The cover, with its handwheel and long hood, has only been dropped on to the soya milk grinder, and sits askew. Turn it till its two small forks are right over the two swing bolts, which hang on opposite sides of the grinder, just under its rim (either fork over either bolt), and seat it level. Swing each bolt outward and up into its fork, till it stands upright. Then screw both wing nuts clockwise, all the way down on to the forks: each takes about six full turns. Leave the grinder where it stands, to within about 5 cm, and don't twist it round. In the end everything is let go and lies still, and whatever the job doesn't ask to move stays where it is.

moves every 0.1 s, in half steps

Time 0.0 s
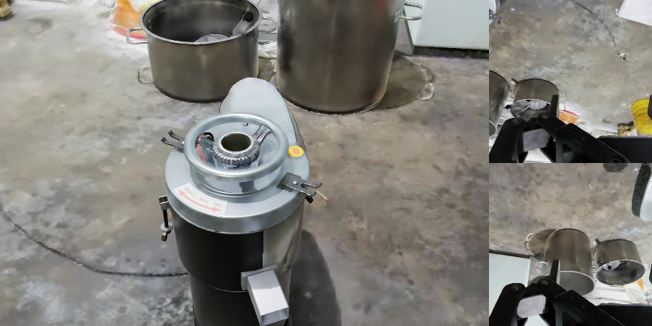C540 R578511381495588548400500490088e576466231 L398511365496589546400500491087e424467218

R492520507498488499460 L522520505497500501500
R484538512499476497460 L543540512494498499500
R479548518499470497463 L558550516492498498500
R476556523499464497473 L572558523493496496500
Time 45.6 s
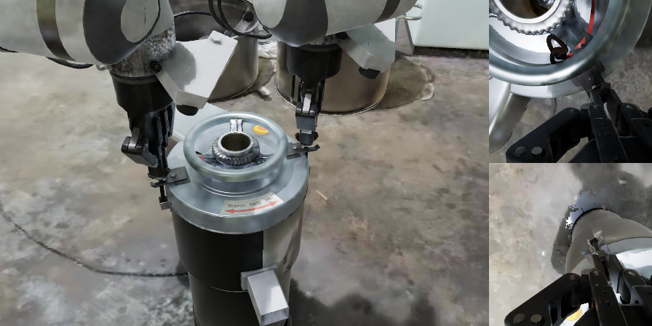C540 R521617399500600500467500406013e548460340 L466617381499600500468500405013e446458323

R492498498500650500490 L506502501499652497490
R494498499499652502490 L504502500499654497490
R494498499499652502490 L504502500499654497490
R494498499499652502490 L504502500499654497490
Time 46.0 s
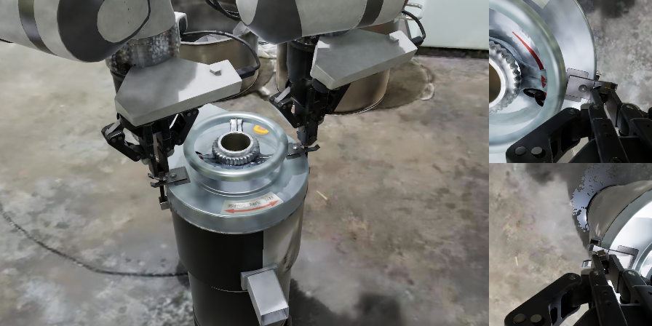C540 R521617399500600501410501456013e542460336 L466617381498600500410499456013e440458326

R494498499497652501490 L504502500499654497490
R494498499497654501490 L503502499497656496490
R494498499496654503490 L503502499497656496490
R496498500495652502490 L503504499496654498490
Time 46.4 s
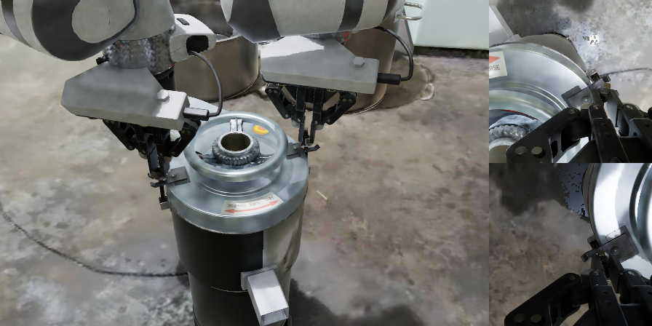C540 R521617399501600502406500533013e536461333 L466617381499600501405499533013e434458328

R496498500495644502490 L503504499498646499490
R496498500495636502490 L503504499497638501490
R496498500496610503490 L501504498497612501490
R496498500496588503490 L501504498496590500490
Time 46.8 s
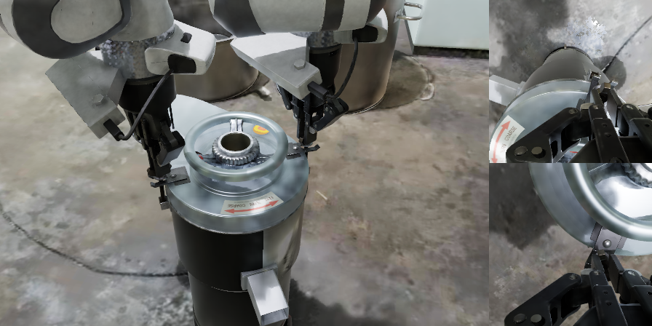C540 R521617400501600502445499584013e531461329 L466617381500600502445498583012e429458329

R502472501494538503531 L496476498496540500531
R505444503494496503531 L493450496496498500531
R506446501494440503530 L493450496497440501531
R512460495493394501522 L484468484495398502523
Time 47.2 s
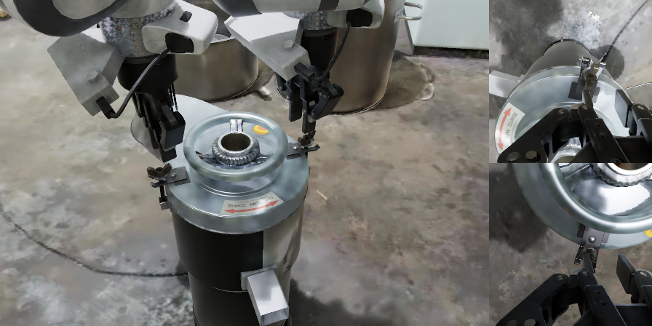C540 R519611402500600504442497581035e532459327 L468610385502600505442497581033e427456326

R521486486492366498513 L481494469490368501515
R528506481493352496505 L479516459487354500506
R528514481493346496500 L481526460487346500500
R527514485496344495500 L480530462488344498500
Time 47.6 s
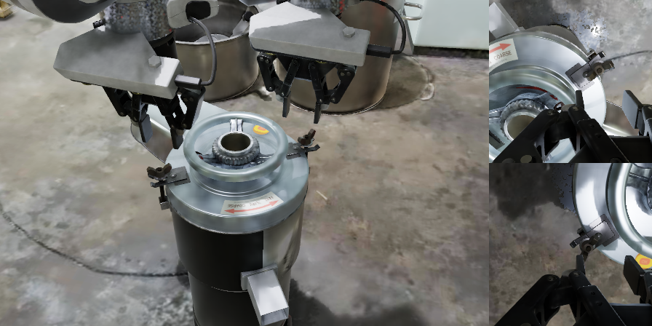C540 R519609401499600502403499523044e539456328 L468607385501600504403500522044e431453322

R525514488497342496500 L480528466489342499500
R523512487497342496500 L481526469491342500500
R523512487497342496500 L480526471491342500500
R522512489497342496500 L479526472492342498500
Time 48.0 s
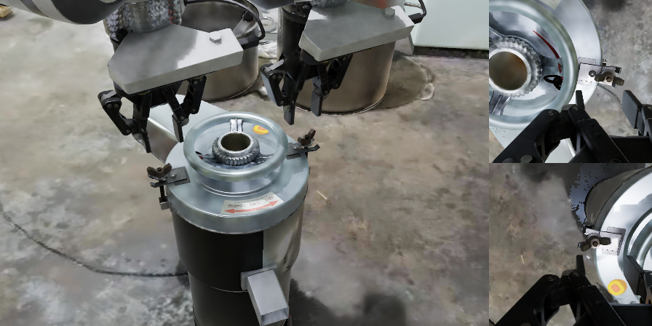C540 R519609401500600502416500446044e544456331 L468608384501600503416502446044e437453320

R522514489496340498500 L478526474494342499500
R520514488496340498500 L475528475493342501500
R522514489496342498500 L475528475493344501500
R521514491498342499500 L475528475493344501500
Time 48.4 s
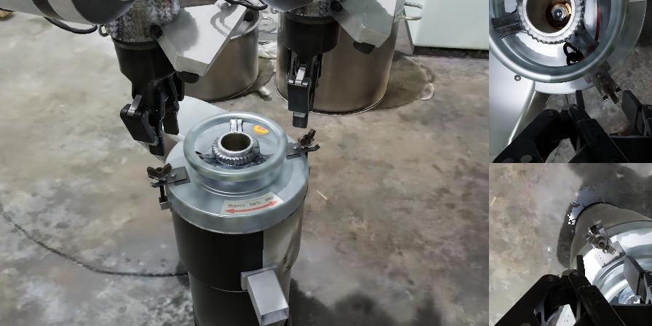C540 R520609401500600501480501402044e549455334 L469607384501600503480503402044e442453317

R517526489498380499500 L473542474493382501500
R515538490498420499500 L473554474492420502500
R514546487498450499500 L470562476491452504500
R509550487496466498500 L468568480493468505500
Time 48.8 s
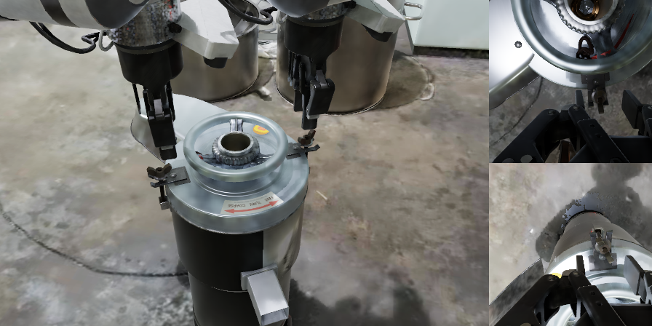C540 R520610401500600502520502402044e552456336 L470608383502600502520502402044e445453316

R508554489496474500500 L467568484493476505500
R509552491496480500500 L470566488495480504500
R509552496497482501500 L473564492495482504500
R511546497497484501500 L477558492495486504500
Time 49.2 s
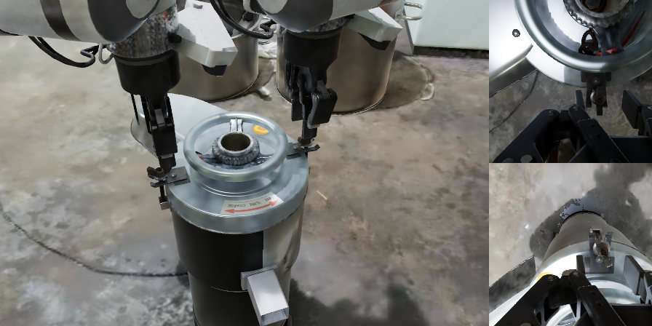C540 R520613400500600502528502404044e552457338 L469612382502600502528501404044e446455318

R510538499496488500500 L478552490495488504500
R512530500496490500500 L478546490495490504500
R511526501496492500500 L478542490495492504500
R511526501496492500500 L476542489495494504500
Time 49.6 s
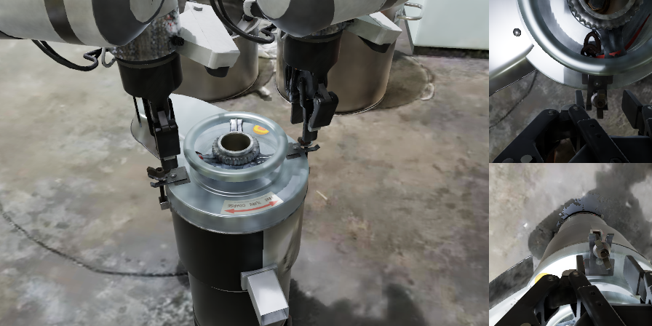C540 R520614400500600502531502405044e552458339 L469613382502600502531501405044e447456319

R510526499496492500468 L474542488495494504468
R510526499496492500468 L476538489495494504468
R510526499496494500471 L481530494496498503470
R509526500496496500480 L489516499499500502480
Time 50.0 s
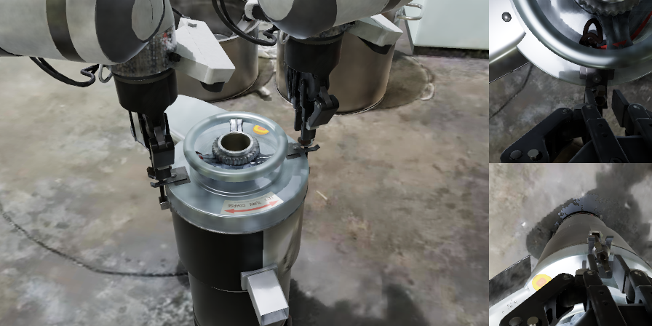C540 R521615399500600501533501406018e552458340 L467618381500600500534500406019e449458321

R506520501498526499490 L494504503500530500488
R501512503500556500500 L498496499500560500500
R496506503500598500500 L498496499500598500500
R496506503500628500500 L500496500500626500500
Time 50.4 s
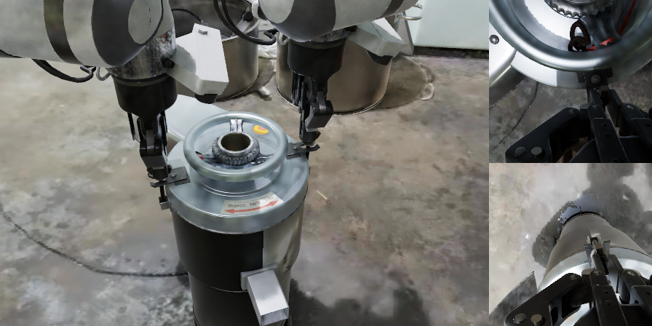C540 R521617399499600499505499400012e551459341 L466618381500600500504500400014e447459323

R496506500501646498500 L500496500500644500500
R496506498501652498500 L499496502500652500500
R495506497501656498500 L499496502501654498500
R496506495501658498500 L499496502501656498500
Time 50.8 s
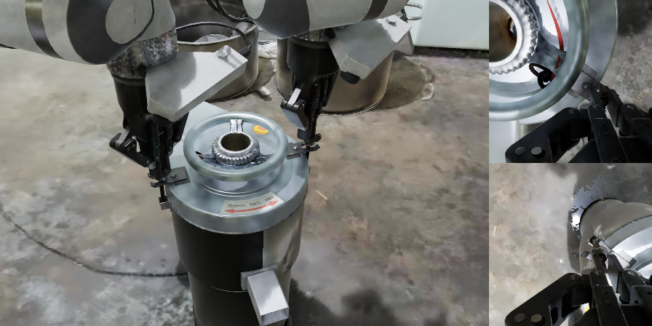C540 R521617400499600500436500423012e545460338 L466618381500600499435499424014e441458326

R498506495499658497500 L501496503501656498500
R498506492498658499500 L501496503503656499500
R499506490498660499500 L501496503503656499500
R498506487496660500500 L503496504503658499500
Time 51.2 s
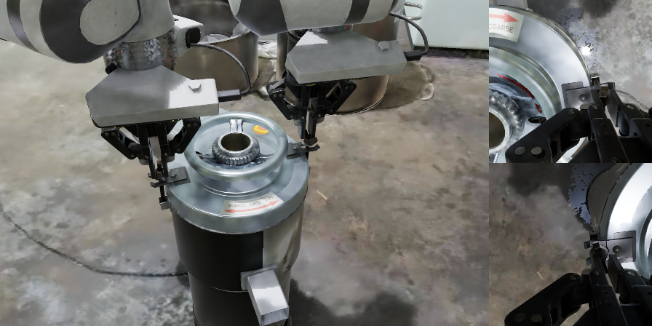C540 R521617401499600502400499491012e539460335 L466618381500600500400500492014e435458328

R496506486496660500500 L503496504501658498500
R497506485496660500500 L503496504501658498500
R497506485496650500500 L504498505500648500500
R496506486496642500500 L504498505502640501500
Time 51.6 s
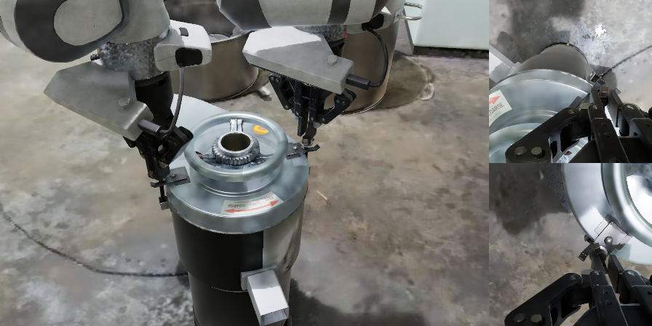C540 R521617401500600502422499563012e533461331 L466618381501600500423501564014e429459330

R494506485496616500500 L505498503501614503500
R493506487496594500500 L505496503501592503500
R492506486496562500500 L505496503500560504500
R491506488496538500500 L505496503500536504500
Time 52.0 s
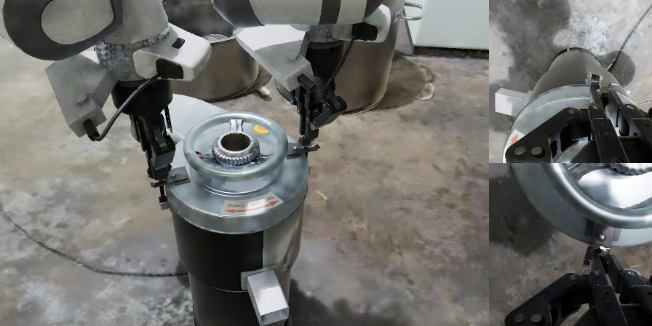C540 R522617401501600502454499589012e530462329 L466618381502600500455500589014e425459332

R489506487497522501500 L505496503500520504500
R489506487497514501500 L505496503500514504500
R489506487497512501500 L505496503500510504500
R488506489497510501500 L505496503500508504500
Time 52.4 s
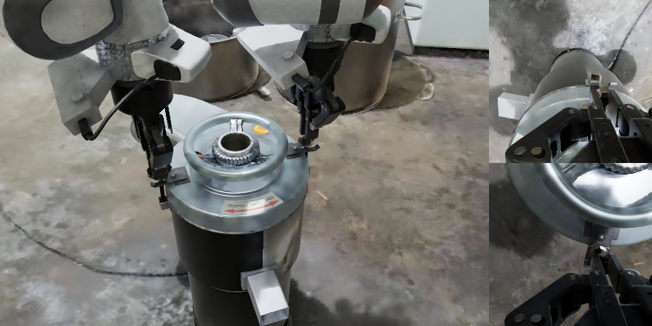C540 R522617401501600501458499591012e530462329 L466618381502600500459500591014e425460332

R488506489497510501500 L505496503498508504500
R488506489497510501500 L505496503498508504500
R494478490497492501532 L502470501498490504530
R498452492497476501532 L498444499501472503530
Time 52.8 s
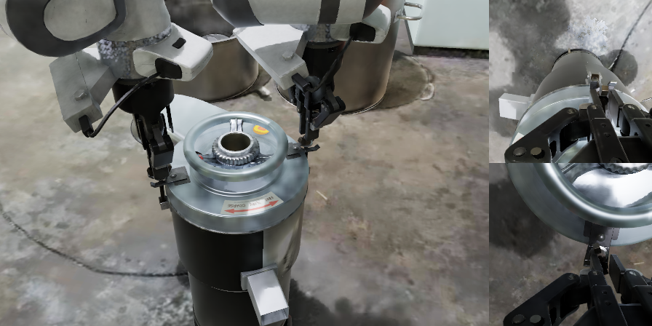C540 R522616401501600502456499590019e530462329 L467617381502600500458501591019e424459331

R499452490497430501529 L496444498501426503529
R498456487495394502520 L484454491499388506520
R496466482494368503512 L476466485499362506512
R499474477494358503500 L475478479496350507500
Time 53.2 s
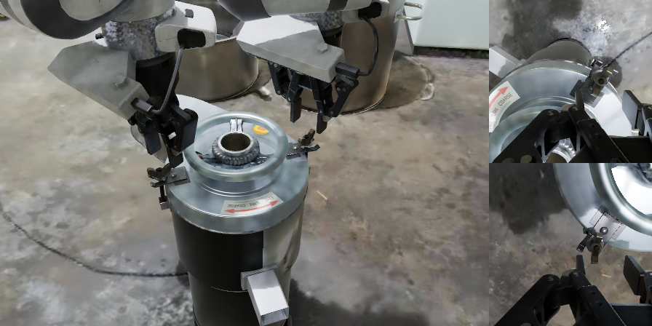C540 R522613403503600502416501555044e533460329 L468613383503600500419502558044e426457329

R499478477494352503500 L478482479497346505500
R500478479495350504500 L478482481500342504500
R499478481497350505500 L481480485502342505500
R498478483497350505500 L483478489503340504500
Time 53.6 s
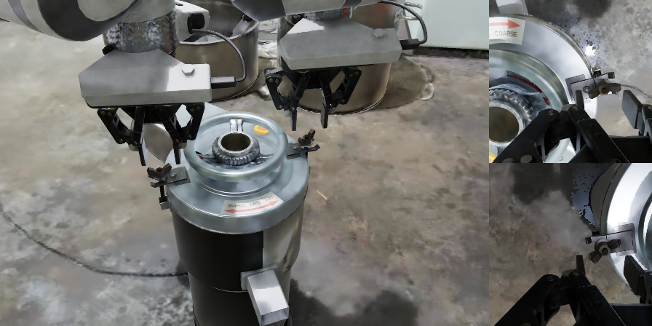C540 R522614402502600500402502480044e539459333 L467614382500600498401500484044e433456326

R500478484500348504500 L488478489504340502500
R500478484500348504500 L487478491504340502500
R501478482500348504500 L486478492505340503500
R502478483501348503500 L488478493505340503500
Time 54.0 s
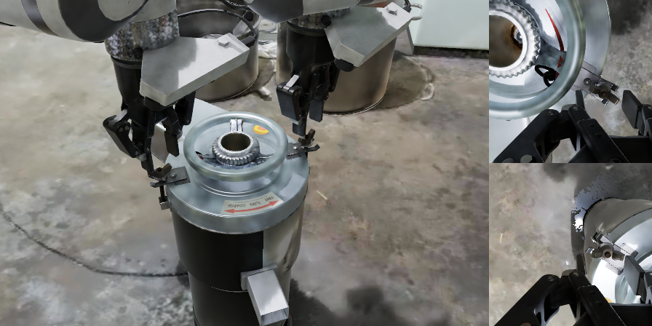C540 R521613402501600499446500416044e545458336 L467614382500600498443498418044e439456323

R501478485501348503500 L489478492506340501500
R503478486501348503500 L489478492504340500500
R500508484501376503500 L490508492504368500500
R499536486501406503500 L491538491504398500500
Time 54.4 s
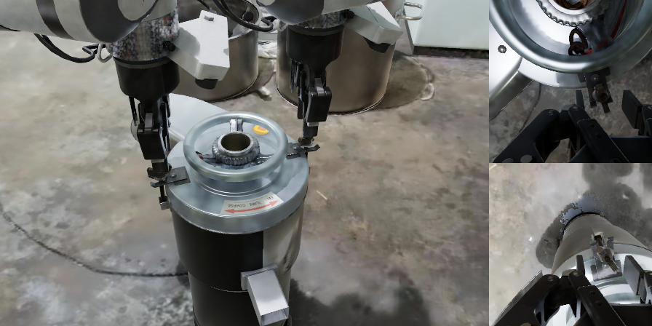C540 R521614401501600499515499401044e551458339 L468614382500600498511498401044e445456321

R497534485502444501500 L490536492504436500500
R496526486502470501500 L486528497504462502500
R497512489502486501500 L485510503504478502500
R497498494502492501500 L487496507504486500500
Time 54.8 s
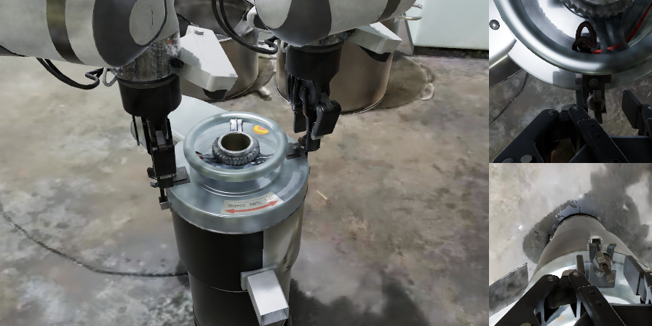C540 R521618400501600499532499405044e551461342 L467619380499600498529498404044e448459323

R499492497502496501468 L489490508505488498468
R499492497502498501468 L490490506505490498468
R501492498502498501471 L488490505504490500470
R502492496502500501480 L488490500504492500479
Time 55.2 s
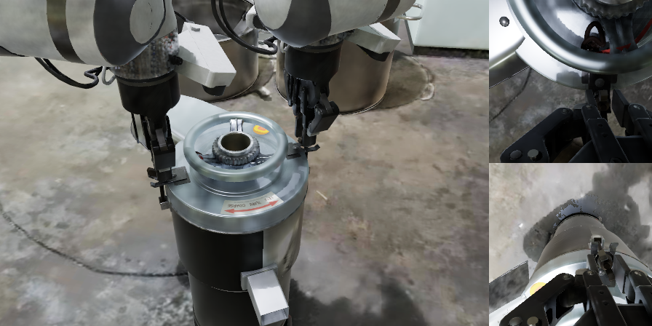C540 R521618400500600499534499406018e551461342 L467619381500600499532499405019e448459323

R503492495502528501490 L492492498503524499488
R500492500502558501500 L495492497503556499500
R500492500502600501500 L495492497500598500500
R498492499500628500500 L494492499500628500500
